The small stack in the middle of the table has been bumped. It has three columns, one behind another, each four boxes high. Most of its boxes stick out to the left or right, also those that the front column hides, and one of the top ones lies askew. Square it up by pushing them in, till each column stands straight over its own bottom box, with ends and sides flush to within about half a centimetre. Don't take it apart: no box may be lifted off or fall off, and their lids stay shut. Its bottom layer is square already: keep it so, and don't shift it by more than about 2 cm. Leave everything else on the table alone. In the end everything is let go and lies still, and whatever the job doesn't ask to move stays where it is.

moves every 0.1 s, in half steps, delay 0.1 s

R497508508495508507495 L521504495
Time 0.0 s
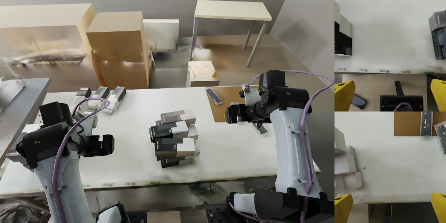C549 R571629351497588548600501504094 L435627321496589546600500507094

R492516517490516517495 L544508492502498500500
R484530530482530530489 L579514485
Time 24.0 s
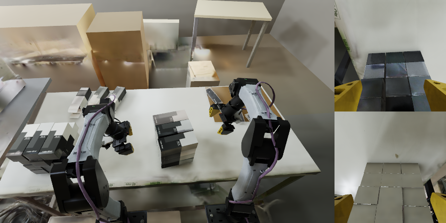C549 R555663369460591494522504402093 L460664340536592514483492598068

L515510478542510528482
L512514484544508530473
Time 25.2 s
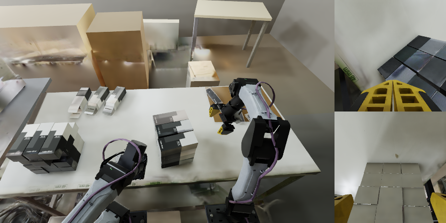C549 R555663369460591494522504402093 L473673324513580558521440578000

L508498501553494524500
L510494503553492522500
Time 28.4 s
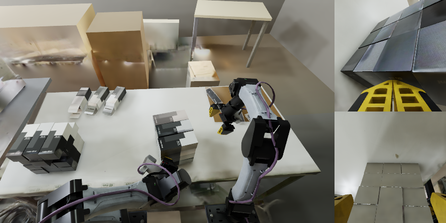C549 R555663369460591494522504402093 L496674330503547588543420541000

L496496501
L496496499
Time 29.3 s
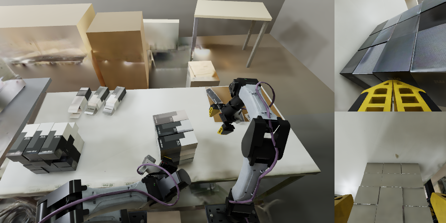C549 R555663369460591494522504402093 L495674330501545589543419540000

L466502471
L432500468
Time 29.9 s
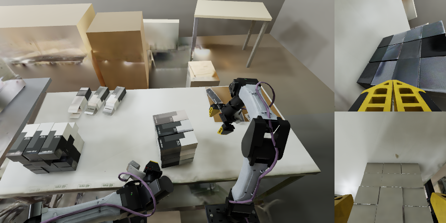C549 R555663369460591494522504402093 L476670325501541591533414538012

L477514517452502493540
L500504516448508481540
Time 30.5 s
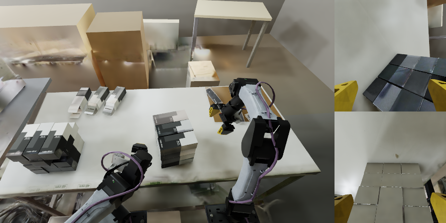C549 R555663369460591494522504402093 L465669331496568574517428567093

L516494514453510463500
L518490515455510461500
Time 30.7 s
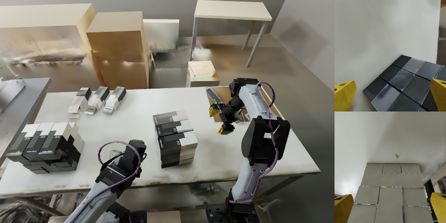C549 R555663369460591494522504402093 L464669333499576565510435575093

L516486516457508460500
L516486516457506460500
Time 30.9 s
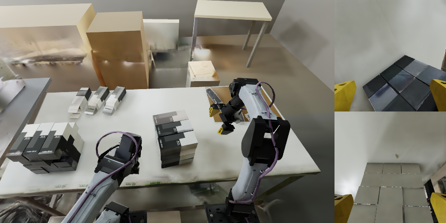C549 R555663369460591494522504402093 L463668334502581558505442581093

L514482516458504458500
L512482518458502458500
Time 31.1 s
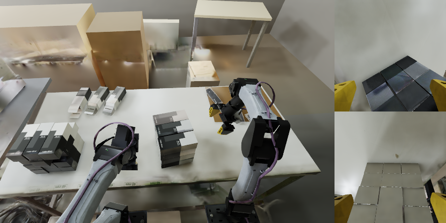C549 R555663369460591494522504402093 L461668336507587550499450587093

L510482516458500458500
L508482513458500458500
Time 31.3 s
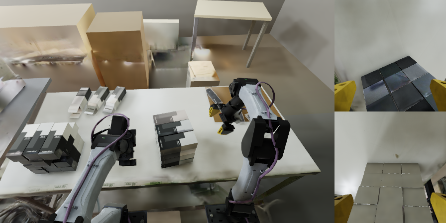C549 R555663369460591494522504402093 L459666339514591539491462592093

L508482513458498458500
L506482513458496458500
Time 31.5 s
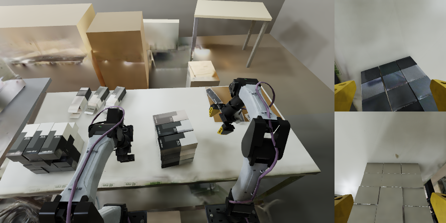C549 R555663369460591494522504402093 L458665342520593530486472595093

L507482511458496458500
L507480509456494457500
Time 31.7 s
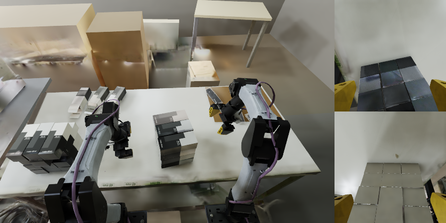C549 R555663369460591494522504402093 L456664344524594524483480596093

L512484500467498465500
L520490491477500475500
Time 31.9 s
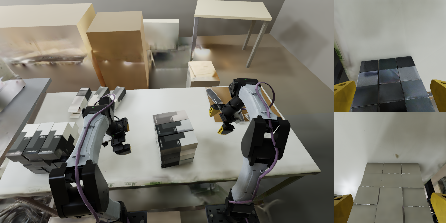C549 R555663369460591494522504402093 L455662346530594516479490597093

L525494481487502480500
L524492489492502483500
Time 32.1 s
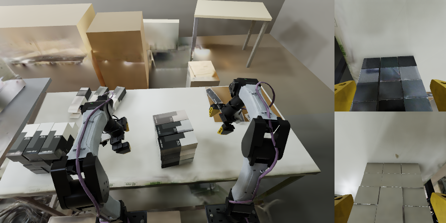C549 R555663369460591494522504402093 L455662345533594512479495598093

L521492497496500485500
L518492499496500485500
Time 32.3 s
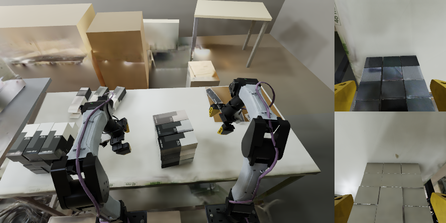C549 R555663369460591494522504402093 L456662344534593510479497598093

L516494500498500488500
L512496504499500492500
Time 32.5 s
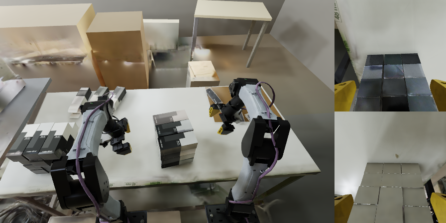C549 R555663369460591494522504402093 L457661344537592510479498598093

L506500503
hold
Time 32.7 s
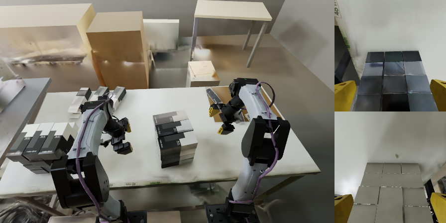C549 R555663369460591494522504402093 L458661344539592509479499598093

hold
hold
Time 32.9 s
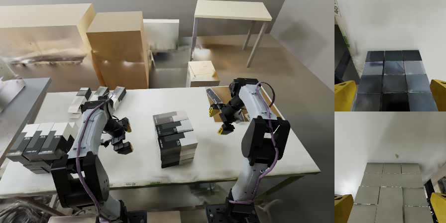C549 R555663369460591494522504402093 L458661344539591509479499598093

hold
hold
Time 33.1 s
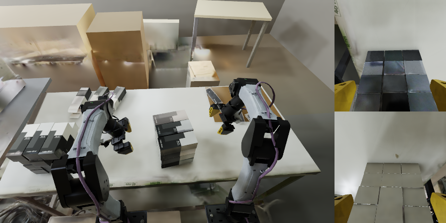C549 R555663369460591494522504402093 L458661344539591509479499598093

hold
hold
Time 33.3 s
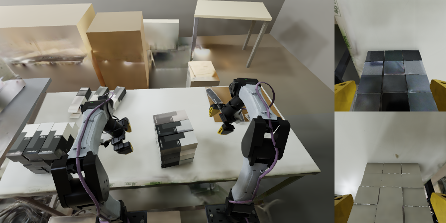C549 R555663369460591494522504402093 L458661344539591509479499598093

hold
hold
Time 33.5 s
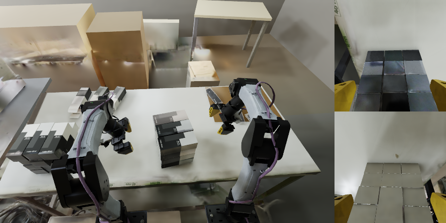C549 R555663369460591494522504402093 L458661344539591509479499598093

hold
hold
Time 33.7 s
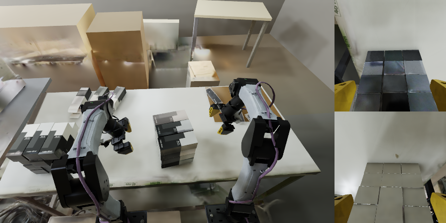C549 R555663369460591494522504402093 L458661344539591509479499598093

hold
hold
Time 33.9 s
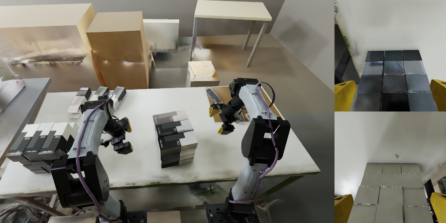C549 R555663369460591494522504402093 L458661344539591509479499598093

hold
hold
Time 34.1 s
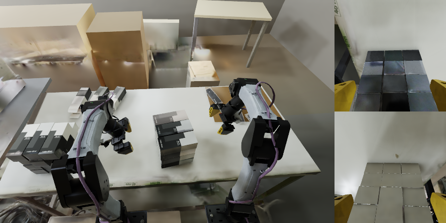C549 R555663369460591494522504402093 L458661344539591509479499598093

done
